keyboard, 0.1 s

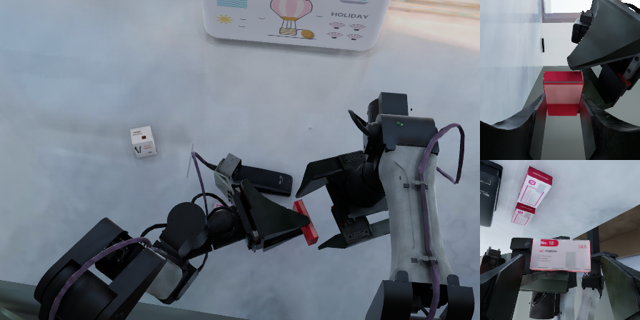R 122 904 307, -32 95 -6, 35 5 -94, 86. L 95 917 303, 93 -2 35, -1 -100 -1, 36. Camera 1033, 0 91 41, 100 0 0

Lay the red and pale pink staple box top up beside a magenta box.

R> f1 x1 L> x2
